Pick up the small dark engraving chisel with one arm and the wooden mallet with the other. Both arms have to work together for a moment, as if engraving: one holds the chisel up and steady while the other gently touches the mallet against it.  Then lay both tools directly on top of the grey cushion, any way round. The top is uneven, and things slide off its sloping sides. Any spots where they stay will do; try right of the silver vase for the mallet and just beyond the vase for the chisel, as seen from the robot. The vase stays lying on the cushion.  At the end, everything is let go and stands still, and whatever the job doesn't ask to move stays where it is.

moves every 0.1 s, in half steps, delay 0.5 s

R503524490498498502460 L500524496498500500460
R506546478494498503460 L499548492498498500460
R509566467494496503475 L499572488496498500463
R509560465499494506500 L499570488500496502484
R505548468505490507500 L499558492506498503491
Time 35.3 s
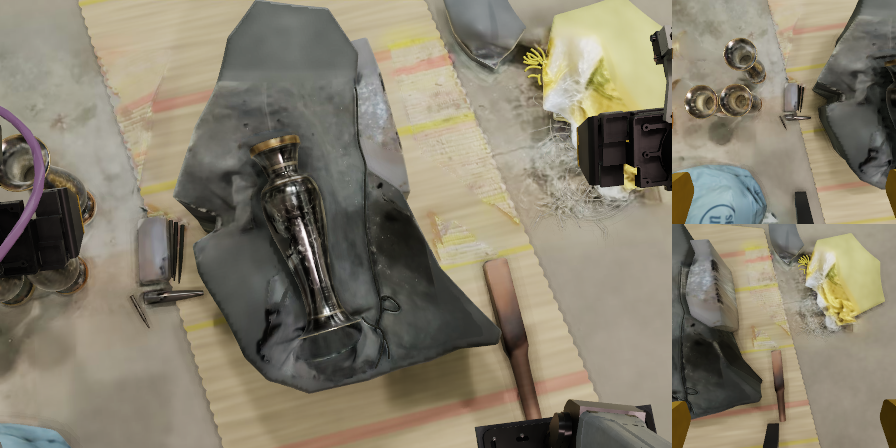C576 R567682318494588548599500512093 L422684298494589544599501513093

R502546472505490507500 L496558496508496505500
R500552476505488507500 L494562495508496505500
R500560474503488506500 L492566495506496505500
R499538484505488507500 L492540501506496505500
R499536484507488507500 L490540503508494505500
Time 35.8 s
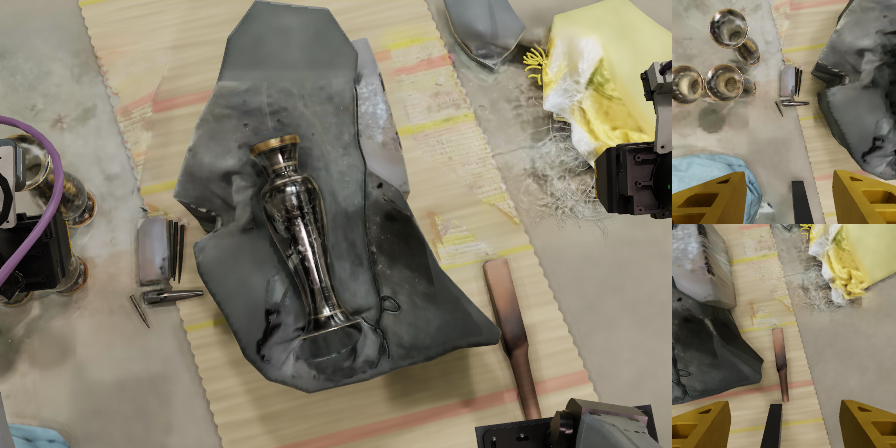C576 R570696312494592538599503510051 L423698295496593538599499513039

R502542482507488507500 L488548501508494505500
R500560472503488506500 L491570491504494504500
R498538482503490506500 L490546495504494504500
R497538484505488507500 L488544499506494505500
R502544482505488507500 L486548501506492505500
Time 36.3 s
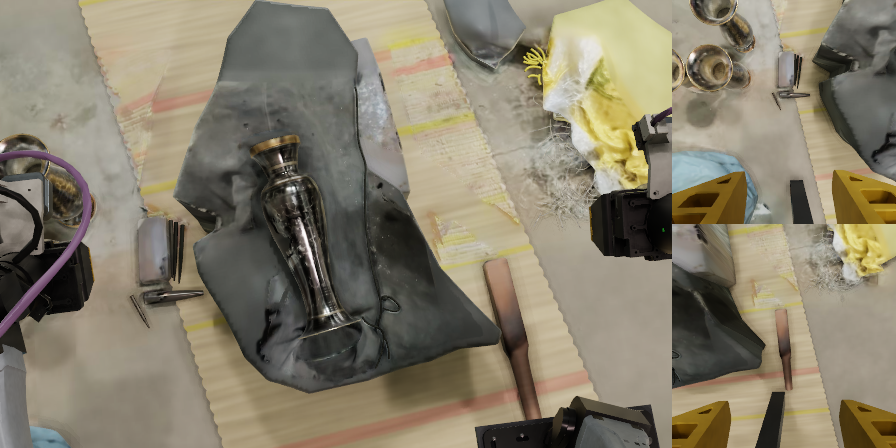C576 R571710305490594532599507512051 L424713293497593536599498513039

R503564470501490508500 L489568493502492504500
R498544480503490506500 L488548495502492504500
R497542486506488505500 L486548499504492504500
R499546486506488505500 L486554503504492504500
R502562474501488506500 L486576495500492504500
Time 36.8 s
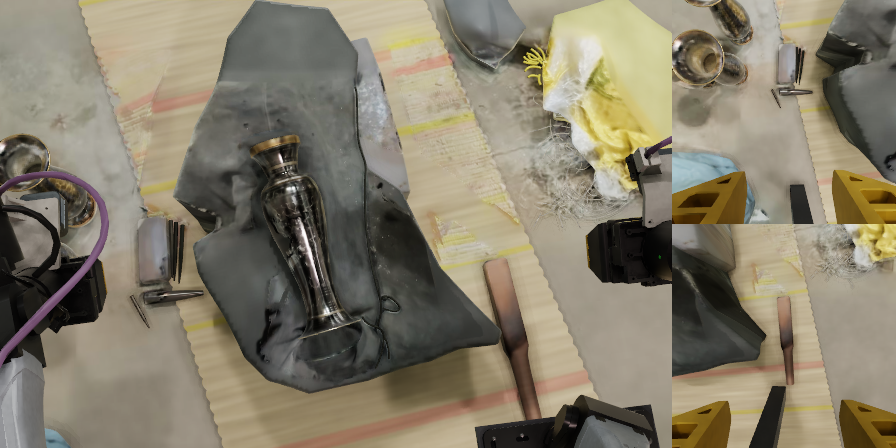C576 R573721299486595528599510514051 L424726291497594534599498514039

R500544482503490506500 L488556497500494504500
R499546486503490506500 L486556503502494504500
R497554488503488508500 L483560507502494504500
R498574478497488510500 L486578501500492504500
R495554484499490510500 L488558499500492504500
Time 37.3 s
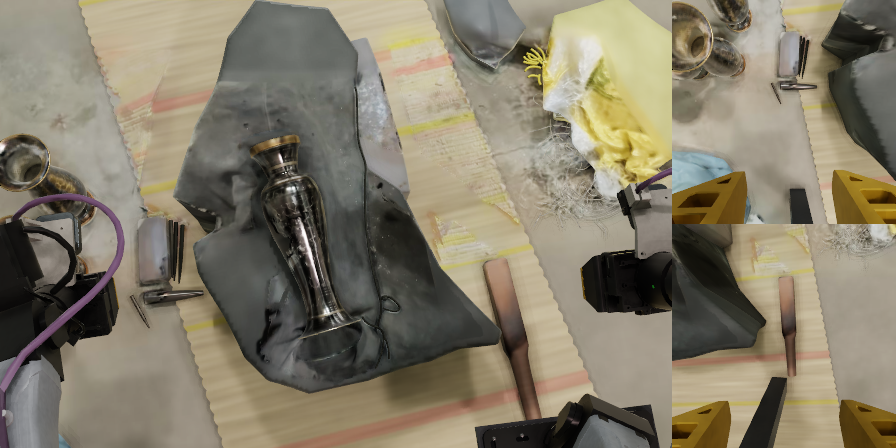C576 R575735293483596523598514515051 L424739289496594533599498516039

R497554488501490508500 L486556505502492504500
R499558490501490508500 L483558511504494504500
R496576480497490510500 L486580505500494504500
R493556485499490510500 L488558503500494504500
R497554492503492506500 L485554511506494505500
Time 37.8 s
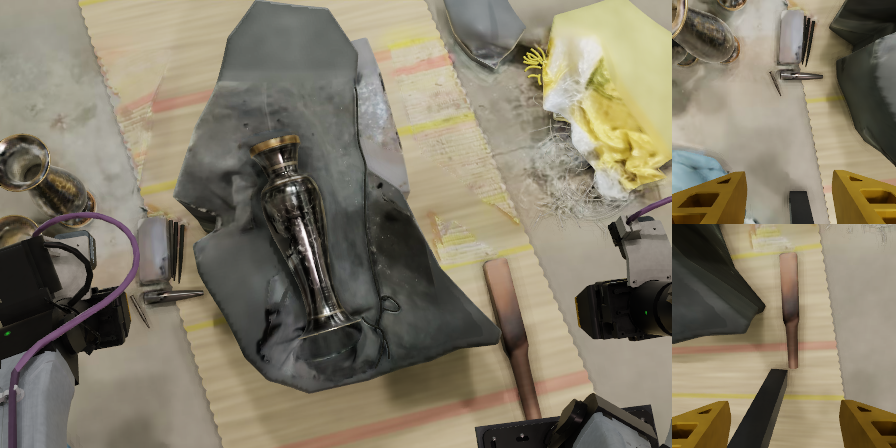C576 R576748287480596517597517517051 L424754287497596529598498518039

R498560496506492503500 L484558519507494507500
R495578486504494504500 L487578511504494504500
R495558490504494504500 L488558505504496504500
R500556496508494503500 L485554515507496507500
R504562502510494501500 L482556522509496507500
